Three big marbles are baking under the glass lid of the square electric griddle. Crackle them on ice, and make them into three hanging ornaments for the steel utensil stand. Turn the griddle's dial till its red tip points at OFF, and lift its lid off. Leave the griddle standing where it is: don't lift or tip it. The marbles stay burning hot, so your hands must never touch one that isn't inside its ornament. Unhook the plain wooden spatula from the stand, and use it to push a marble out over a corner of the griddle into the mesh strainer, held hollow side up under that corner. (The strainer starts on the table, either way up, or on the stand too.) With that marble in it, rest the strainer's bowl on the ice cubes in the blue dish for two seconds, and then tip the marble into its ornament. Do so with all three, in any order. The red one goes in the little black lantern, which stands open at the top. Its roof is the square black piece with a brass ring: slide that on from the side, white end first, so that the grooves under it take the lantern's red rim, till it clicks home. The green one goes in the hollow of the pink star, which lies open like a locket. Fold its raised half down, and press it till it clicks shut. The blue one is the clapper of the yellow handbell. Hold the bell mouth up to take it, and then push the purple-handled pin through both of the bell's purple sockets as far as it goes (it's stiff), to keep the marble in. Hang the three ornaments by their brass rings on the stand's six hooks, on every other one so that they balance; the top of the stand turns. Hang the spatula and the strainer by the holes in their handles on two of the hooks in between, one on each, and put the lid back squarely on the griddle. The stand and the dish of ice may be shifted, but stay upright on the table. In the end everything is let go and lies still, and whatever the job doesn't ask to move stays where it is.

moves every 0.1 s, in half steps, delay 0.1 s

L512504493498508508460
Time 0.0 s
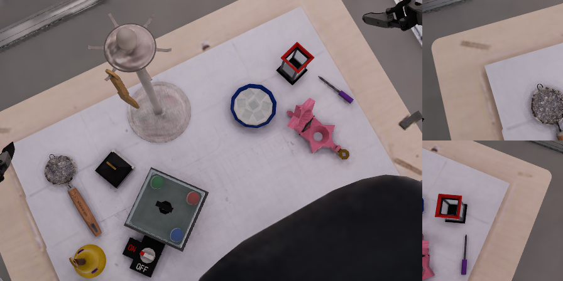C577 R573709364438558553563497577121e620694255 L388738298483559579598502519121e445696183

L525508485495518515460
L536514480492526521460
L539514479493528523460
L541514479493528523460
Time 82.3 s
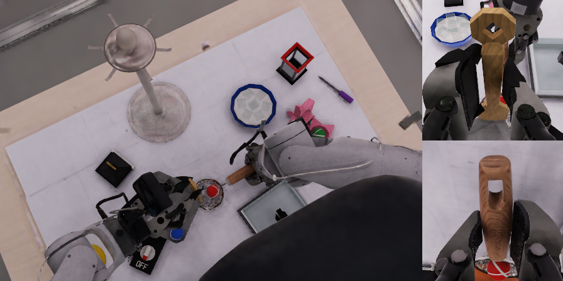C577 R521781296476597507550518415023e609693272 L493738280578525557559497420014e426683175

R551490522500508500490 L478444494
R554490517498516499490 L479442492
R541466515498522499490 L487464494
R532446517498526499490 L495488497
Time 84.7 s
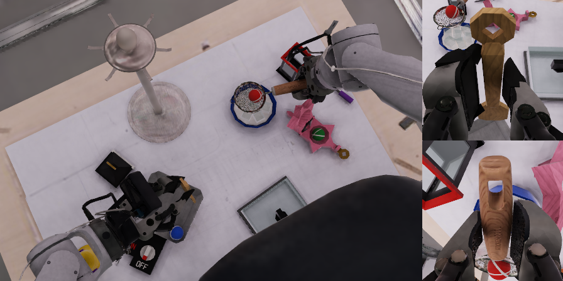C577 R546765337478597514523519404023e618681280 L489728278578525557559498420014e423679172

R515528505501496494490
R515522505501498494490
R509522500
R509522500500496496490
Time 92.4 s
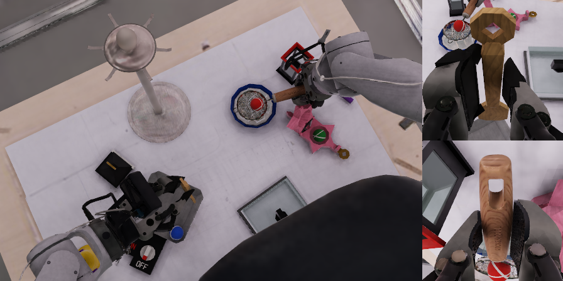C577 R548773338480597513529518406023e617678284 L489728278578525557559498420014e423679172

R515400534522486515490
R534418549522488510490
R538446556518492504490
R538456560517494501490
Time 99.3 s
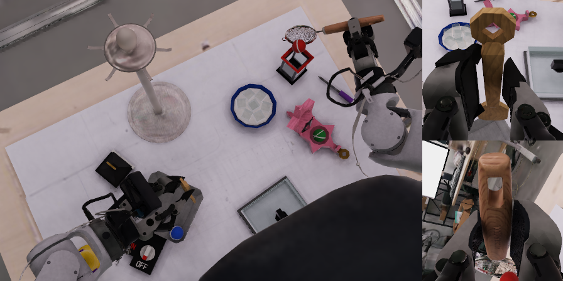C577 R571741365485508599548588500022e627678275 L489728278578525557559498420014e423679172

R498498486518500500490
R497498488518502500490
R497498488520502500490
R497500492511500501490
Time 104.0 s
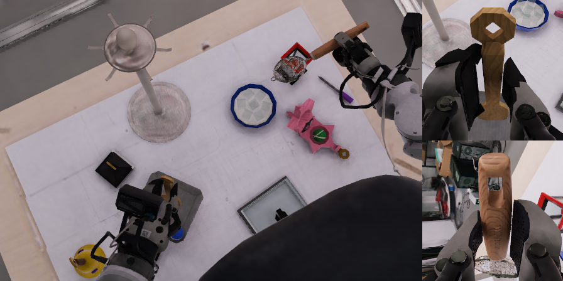C577 R560734350458543580550584480022e641655275 L480729280527540588596497472014e429679156

R478504454491492500490 L499500497496488498490
R478506454491492500490 L498500499497486501490e522514491
R472510442488490497490 L491502500495480502490e527518490
R466510431488488497490 L496500498494480499490
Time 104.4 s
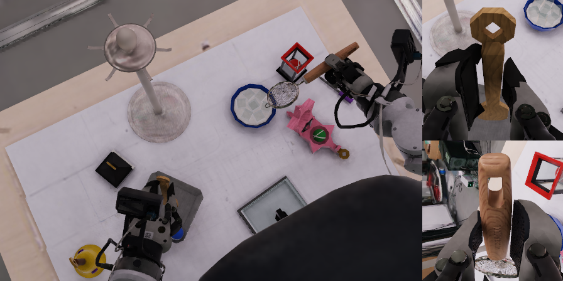C577 R555736339454550573553582477022e642654275 L478730279516543589599497484014e432682155

R478504454492492498490 L496498498498488499490
R478508454492494498490 L498500499498486499490
R471510444490492498490 L494504499496480500490
R464514432487490498490 L501504498494480499490
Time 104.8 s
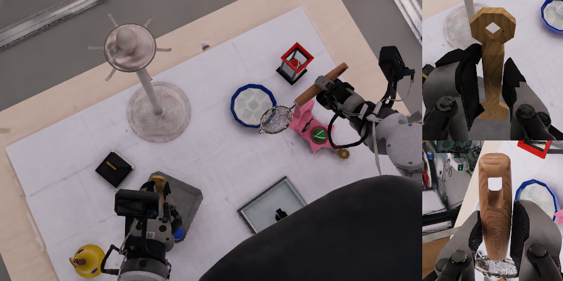C577 R550739328451556567556579475022e642654274 L476730279504545589600497497014e436684154

R473508454491494500490 L504502497496488500490
R473508454492494498490e500520491 L505502498496490498490
R469512443489494495490e496526489 L498506499496486500490
R462516431486494498490 L503508499496484500490
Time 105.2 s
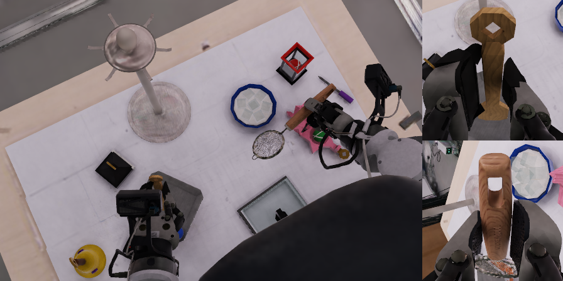C577 R545742317450562561560575472022e641657273 L475731279495548588600498507014e440687155

R471510453491496500490 L503506499496488500490
R470510455492496498490 L505504498
R468516445489494495490
R458518434486492498490
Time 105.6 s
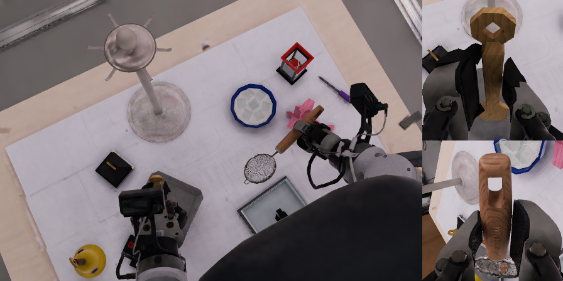C577 R539745307450568554563571469022e640662272 L475732279490549586599499512014e443689156

R470512455491496500490
R470512457492498498490 Le512502493
R466518446489496495490 Le512502493
R456520435485494495490
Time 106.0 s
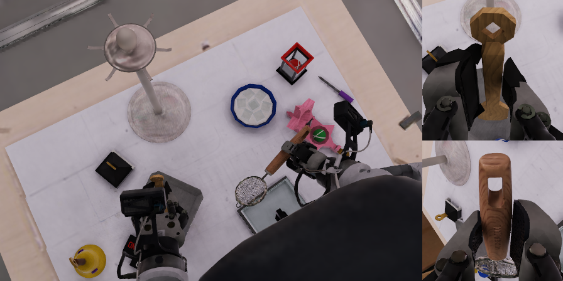C577 R534749297451573548567567466022e637669272 L476732279490549586599498512014e444689155

R468512456490496498490
R466514460489498499490
R462522453487498494490
R454526443486498493490e462558478
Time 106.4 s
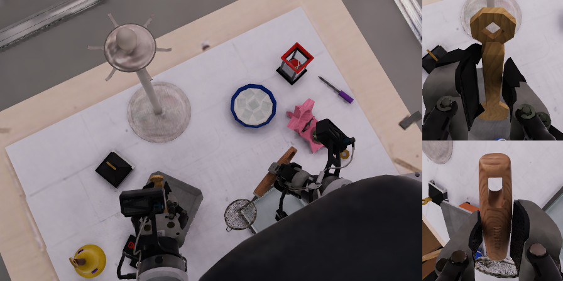C577 R528754287454579540570560462022e632677270 L475732279490549586599498512014e444690155

R463514461490498498490e474542481
R465520461488500497490
R462528460486500493490
R451530450483500494490
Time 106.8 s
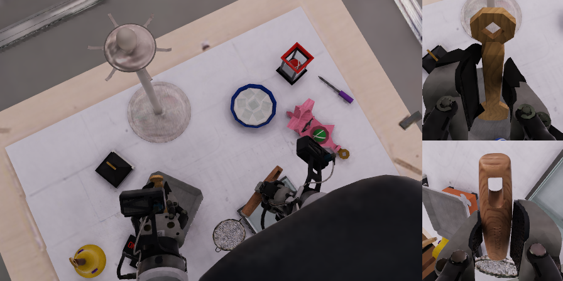C577 R522759278458585532574553458022e625686267 L475732279490550586599498512014e444690155

R463518467488500497490
R460524472487502494490
R456536471485504491490
R446538465480504491490
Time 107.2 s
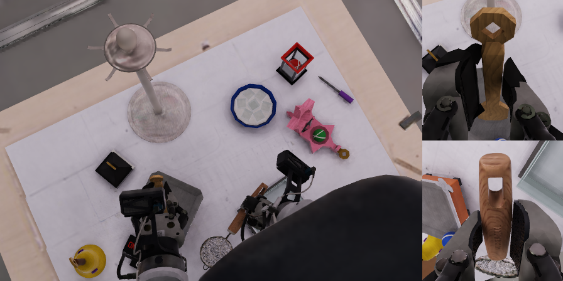C577 R515766271463590523576543452022e616693264 L475732279490550586599498512014e444690155

R459522479486502496490
R458526491485506495490
R460538492480508491490
R456536495481508489490e432518512
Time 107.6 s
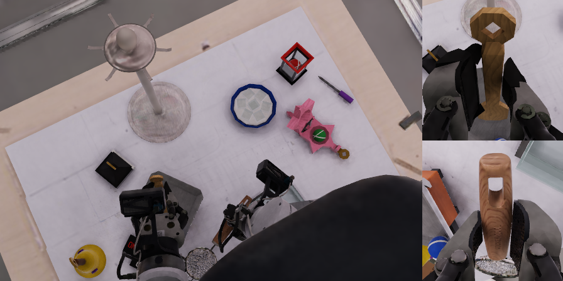C577 R507774266470595512577531444022e605699262 L475732279490550586599498512014e444690155

R465530503482508491490e441508523
R473524516486506493490
R479520517488506492490
R484508510493504497490 Le508502493
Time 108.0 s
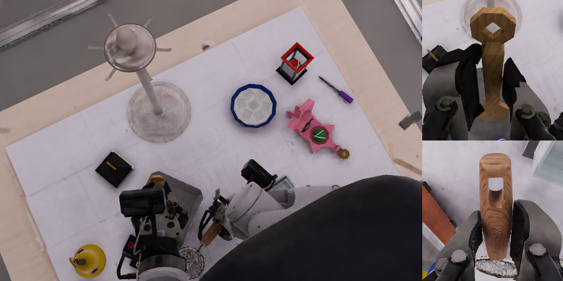C577 R503780267477597502576519438022e595701265 L475732279490550586599498512014e445690155

R487498514e487488532 Le508502493
R491498518e491484538
R494498526
R494498522
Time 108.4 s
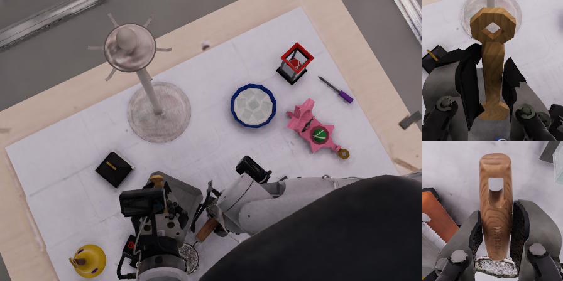C577 R501780269477597501576518437022e592699269 L475732279490550586599498512014e445690154

R494498517
R492496516e492486527
R491496514e493486530
R496496514
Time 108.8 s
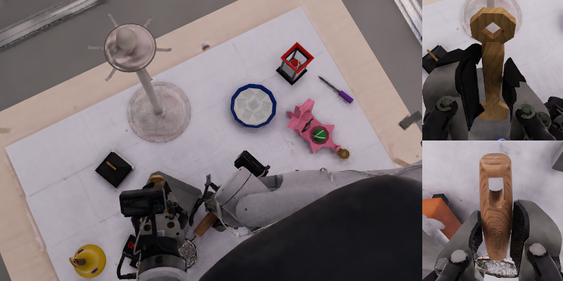C577 R500780271477597500576518437022e591698271 L475732279490550586599498512014e445690154

R499498506
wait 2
R500498504
R500498504
hold
